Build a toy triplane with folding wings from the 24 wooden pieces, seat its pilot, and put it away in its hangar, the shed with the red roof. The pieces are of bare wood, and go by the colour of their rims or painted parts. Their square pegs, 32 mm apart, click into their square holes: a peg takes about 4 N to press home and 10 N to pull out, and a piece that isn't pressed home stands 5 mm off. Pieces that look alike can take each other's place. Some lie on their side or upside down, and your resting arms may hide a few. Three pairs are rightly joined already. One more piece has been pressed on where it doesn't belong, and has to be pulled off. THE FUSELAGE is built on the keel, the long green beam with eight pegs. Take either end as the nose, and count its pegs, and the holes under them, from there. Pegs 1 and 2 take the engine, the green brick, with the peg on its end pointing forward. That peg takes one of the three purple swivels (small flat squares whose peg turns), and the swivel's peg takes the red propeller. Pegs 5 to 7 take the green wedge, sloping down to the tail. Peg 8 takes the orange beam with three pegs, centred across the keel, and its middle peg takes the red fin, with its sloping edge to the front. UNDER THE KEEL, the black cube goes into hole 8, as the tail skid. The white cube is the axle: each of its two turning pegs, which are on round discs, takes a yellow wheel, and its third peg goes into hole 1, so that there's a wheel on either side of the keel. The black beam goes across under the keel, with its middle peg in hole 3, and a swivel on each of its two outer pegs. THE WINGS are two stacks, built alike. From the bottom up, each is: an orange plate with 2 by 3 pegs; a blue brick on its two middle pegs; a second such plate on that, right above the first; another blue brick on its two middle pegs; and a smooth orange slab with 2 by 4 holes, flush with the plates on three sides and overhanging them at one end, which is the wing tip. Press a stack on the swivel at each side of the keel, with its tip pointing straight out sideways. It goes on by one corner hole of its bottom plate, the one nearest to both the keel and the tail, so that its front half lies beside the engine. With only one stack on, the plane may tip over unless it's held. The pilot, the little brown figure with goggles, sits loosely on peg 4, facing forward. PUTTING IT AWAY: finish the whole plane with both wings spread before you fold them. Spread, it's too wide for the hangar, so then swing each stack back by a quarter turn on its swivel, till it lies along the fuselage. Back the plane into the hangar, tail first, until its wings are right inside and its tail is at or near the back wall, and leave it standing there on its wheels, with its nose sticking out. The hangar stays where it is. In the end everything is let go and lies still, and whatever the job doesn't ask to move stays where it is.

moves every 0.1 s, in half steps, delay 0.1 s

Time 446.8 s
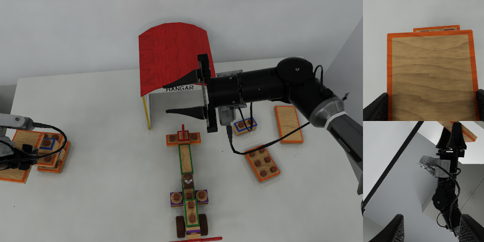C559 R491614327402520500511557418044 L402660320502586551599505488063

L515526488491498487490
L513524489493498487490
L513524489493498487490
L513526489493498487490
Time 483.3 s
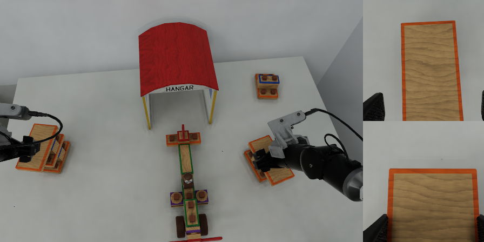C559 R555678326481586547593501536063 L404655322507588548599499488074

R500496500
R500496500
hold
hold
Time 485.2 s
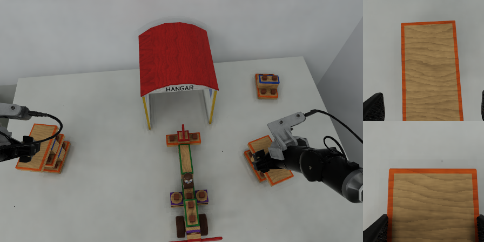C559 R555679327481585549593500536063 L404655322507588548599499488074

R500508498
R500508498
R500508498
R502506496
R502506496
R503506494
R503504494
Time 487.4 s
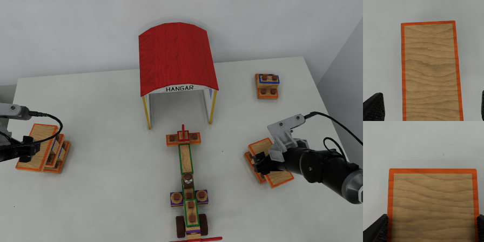C559 R555680325481586547593501536063 L404655322507588548599499488074

R499494508
R499494508
R500498502500500500490
R500504498
R501508494496498500490
R501512490
R501516488494498499490
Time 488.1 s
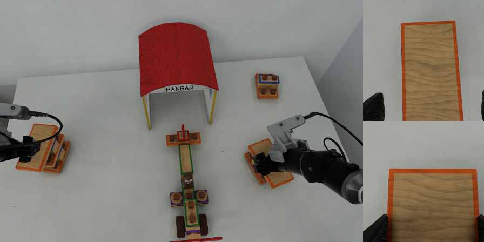C559 R555680325481586547593501537063 L404655322507588548599499488074

R502520484492500497490
R504524482490500497490
R502528480490500499490
R503532476488498497490
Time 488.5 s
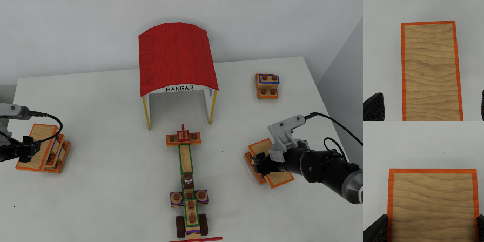C559 R555680325481586547593501536063 L404655322507588548599499488074

R505536472486496497490
R505536470484498496490
R506540466482498496490
R506542462482498496490
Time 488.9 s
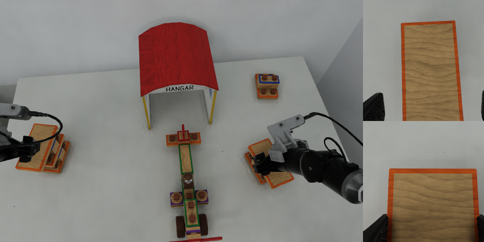C559 R555681325481586546593501537063 L404655322507588548599499488074

R506544460480498496490
R507546456478498496490
R507550452477498494490
R507550450477498494490
R508554447475498493490
R510556443473496493490
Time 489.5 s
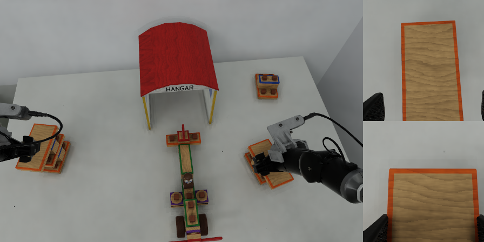C559 R555681325481587546593501536063 L404655322507588548599499488074

R510556441473496493490
R510556439471496493490
R511560435469496493490
R511562433468496495490
R500500500500500500490
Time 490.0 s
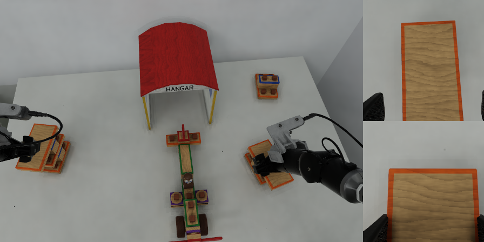C559 R555682325481587546593501536063 L404655322507588548599499488074

hold
R501508492
R501510492
R498478504498502500490
R496448516500502502490
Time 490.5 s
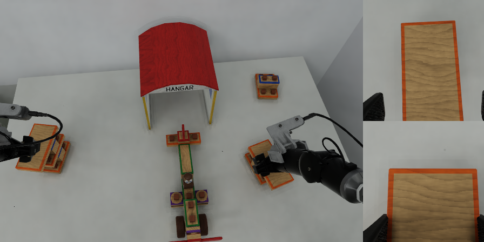C559 R555682325481587545593501537063 L404655322507588548599499488074

R497432544500506502490
R496420572506508503490
R501430589508512501490
R507448589504512500490
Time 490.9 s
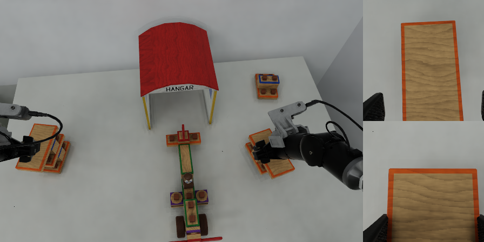C559 R555673332482588545594502533063 L404655322507588548599499488074

R508460581502512500490
R510460581504512500490
R511458584504514500490
R514456582506514501490
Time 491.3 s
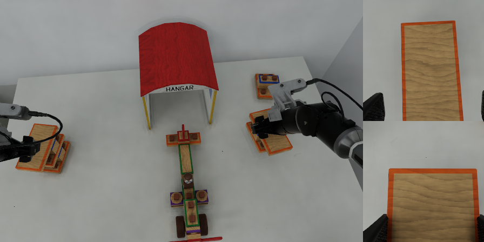C559 R556669345486588545596502526063 L404655322507588548599499488074

R519456584506516501490
R521454585508516501490
R523454583508516501490
R527452583508518501490
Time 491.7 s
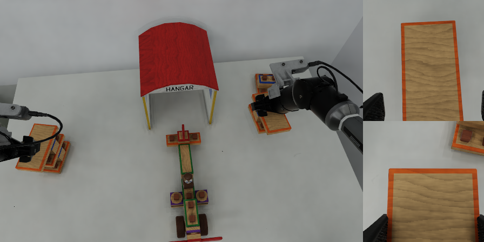C559 R559667358490589545598503517063 L404655322507588548599499488074

R530450580510518499490
R530448574510518499490
R523452553510512499490
R521452544510510499490
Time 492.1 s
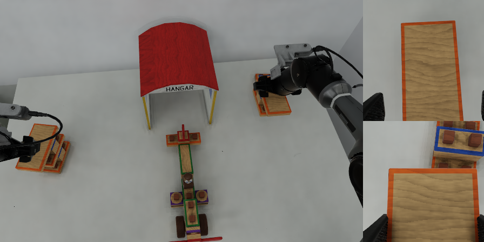C559 R563666371495589546600502507063 L404655322507588548599499488074

R520452538512510499490
R520448538512510499490
R521448534512508499490
R517446528512506497490
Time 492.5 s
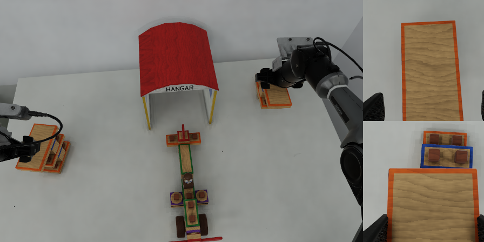C559 R565666376497589545600502501063 L404655322507588548599499488074

R516446524512506497490
R514446522512506497490
R514444522514506499490
R514444522514504499490
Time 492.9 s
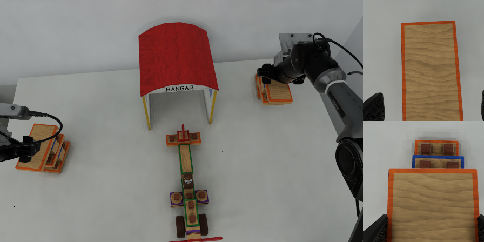C559 R567666380500589545600502498063 L404655322507588548599499488074

R512444517514504497490
R509442513512502497490
R505442509512500497490
R503442506512500499490
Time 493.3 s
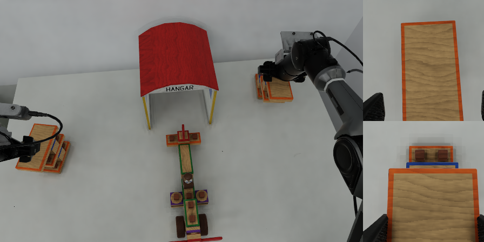C559 R569666381501589545600502496063 L404655322507588548599499488074

R503442506514500499490
R503444506514500499490
R504448504512500499490
R504456504510500499490
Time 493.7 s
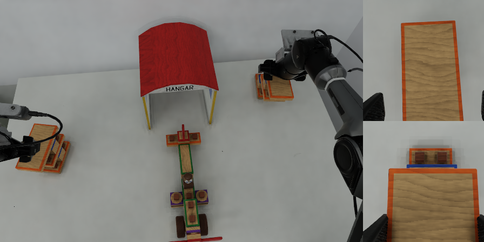C559 R569664382501588547600501496063 L404655322507588548599499488074

R502472504508500499490
R500490502
hold
hold
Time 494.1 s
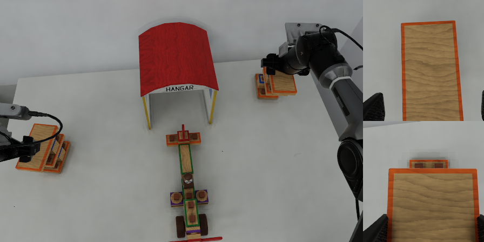C559 R569659382501586550600501496063 L404655322507588548599499488074

R498504500
hold
hold
hold
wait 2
